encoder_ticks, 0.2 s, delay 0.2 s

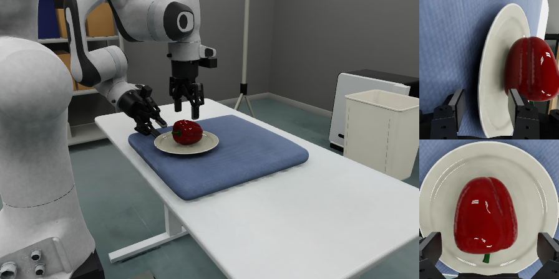R joints 12 1 20 -141 -1 142 -19, 405 -1 152, -1 -1 -100, 10 -99 1, 85. L joints -6 9 8 -163 -108 120 36, 358 101 79, 37 -80 -47, 20 -42 88, 40. Camera 8 -799 436, 47 79 -38, 86 -51 0
2183,2059,2274,444,2038,3660,1835,85,1985,2155,2135,199,814,3409,2454,40

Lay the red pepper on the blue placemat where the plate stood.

2183,2116,2273,441,2015,3716,1818,85,1985,2155,2135,199,814,3409,2454,40
